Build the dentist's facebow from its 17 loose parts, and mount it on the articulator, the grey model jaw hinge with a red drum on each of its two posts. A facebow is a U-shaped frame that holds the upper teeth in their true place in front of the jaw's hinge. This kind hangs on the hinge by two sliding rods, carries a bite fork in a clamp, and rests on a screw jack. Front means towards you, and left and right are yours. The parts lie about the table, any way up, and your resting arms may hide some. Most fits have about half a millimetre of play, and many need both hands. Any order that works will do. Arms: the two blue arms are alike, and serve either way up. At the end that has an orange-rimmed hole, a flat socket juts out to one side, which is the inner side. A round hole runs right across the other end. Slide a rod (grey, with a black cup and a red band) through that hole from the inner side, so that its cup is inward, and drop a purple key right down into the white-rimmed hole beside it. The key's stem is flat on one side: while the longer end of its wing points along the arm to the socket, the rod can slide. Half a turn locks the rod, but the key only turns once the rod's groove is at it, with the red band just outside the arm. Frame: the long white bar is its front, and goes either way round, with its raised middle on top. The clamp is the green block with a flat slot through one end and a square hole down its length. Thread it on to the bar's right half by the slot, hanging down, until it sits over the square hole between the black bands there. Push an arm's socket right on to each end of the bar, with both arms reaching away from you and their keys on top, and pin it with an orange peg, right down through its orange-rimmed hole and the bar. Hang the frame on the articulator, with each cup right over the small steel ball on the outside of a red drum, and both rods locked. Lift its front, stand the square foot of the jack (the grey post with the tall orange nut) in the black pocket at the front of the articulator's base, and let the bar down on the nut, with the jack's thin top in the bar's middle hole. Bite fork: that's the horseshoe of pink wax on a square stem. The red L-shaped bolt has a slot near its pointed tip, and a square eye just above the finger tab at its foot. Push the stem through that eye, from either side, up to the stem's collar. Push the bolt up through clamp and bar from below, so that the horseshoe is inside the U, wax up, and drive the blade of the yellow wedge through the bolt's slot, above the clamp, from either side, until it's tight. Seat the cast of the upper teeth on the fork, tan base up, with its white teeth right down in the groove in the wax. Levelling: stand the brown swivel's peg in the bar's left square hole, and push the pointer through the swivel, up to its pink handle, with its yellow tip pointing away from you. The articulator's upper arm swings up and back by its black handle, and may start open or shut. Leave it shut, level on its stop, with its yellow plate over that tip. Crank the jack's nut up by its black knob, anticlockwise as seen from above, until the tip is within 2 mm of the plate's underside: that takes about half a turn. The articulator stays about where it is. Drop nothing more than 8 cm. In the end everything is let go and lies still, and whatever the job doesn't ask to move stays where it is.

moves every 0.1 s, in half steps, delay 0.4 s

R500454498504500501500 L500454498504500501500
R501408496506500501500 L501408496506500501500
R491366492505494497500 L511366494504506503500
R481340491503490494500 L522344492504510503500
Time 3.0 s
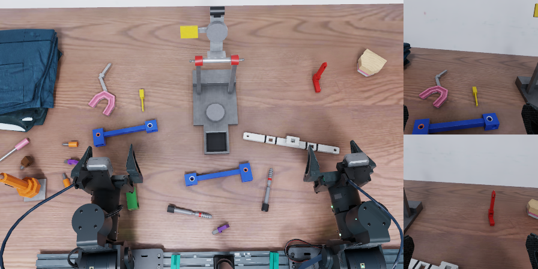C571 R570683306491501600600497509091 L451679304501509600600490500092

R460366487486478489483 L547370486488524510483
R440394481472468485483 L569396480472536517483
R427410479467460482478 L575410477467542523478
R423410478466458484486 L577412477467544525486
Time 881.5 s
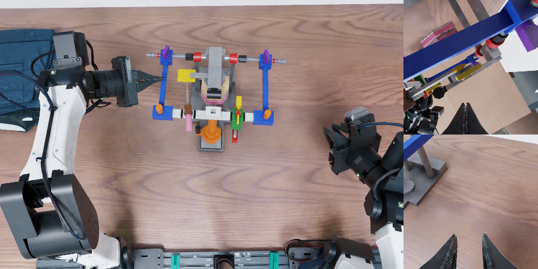C571 R569681312464543583592502539020 L477665341587537533487451586000

R492492497504494499500
R492494497504494499500
R492494497504494499500
R492494497504494499500
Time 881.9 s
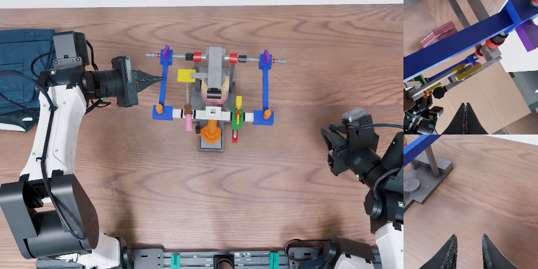C571 R568680312462543582591502541020 L477665341587537533487451586000

R492494497504494499500
R492494497504494499500
R492494497502494498500
R494496497
R496496497
R498496498
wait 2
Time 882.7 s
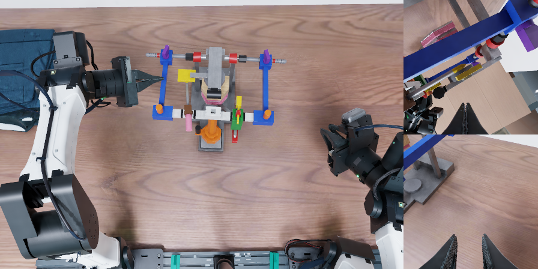C571 R568680312461542582590501543020 L477665341587537533487451586000

hold
hold
hold
hold
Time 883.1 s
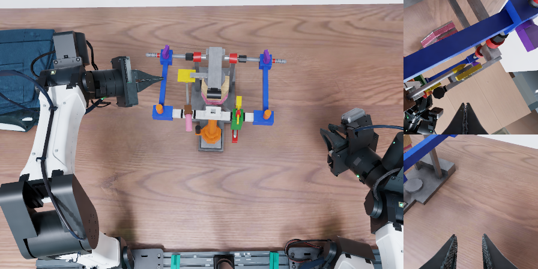C571 R568680312460542582590500544020 L477665341587537533487451586000

hold
hold
L471512491504498499500
L444522482509496497500
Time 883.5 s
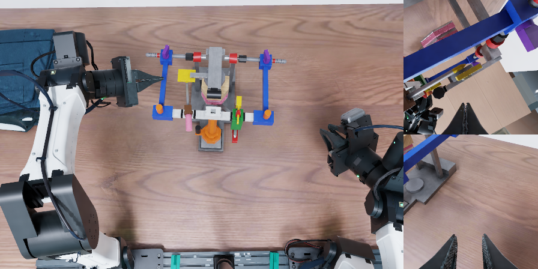C571 R567679312460542581590501544020 L477665341587537533487451586000

L428546469522494502500
L424560462535494506500
L445564456543496510500
L463558455547498512500
L484552454541496511500
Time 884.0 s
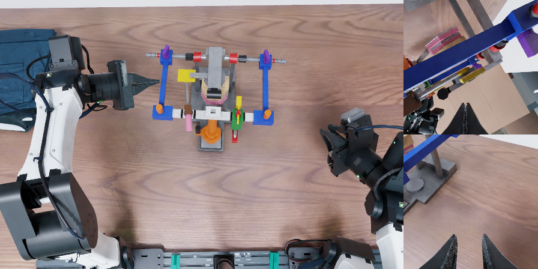C571 R567679312460542581590501544020 L471670339586536536485451586000

L496550457535496508500
L509548461527496507500
L518550467521496508500
L523544472515494505500
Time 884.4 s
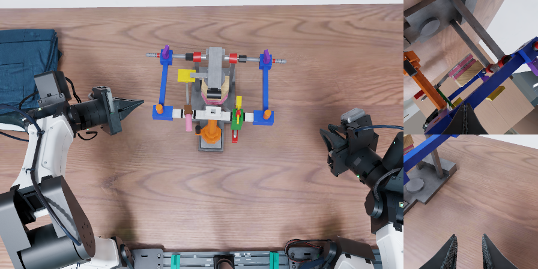C571 R567679312460542581590501544020 L464682332582532547486432572000

L525542476513492504500
L530546479506492503500
L532554479500492502500
L535552486500492502500
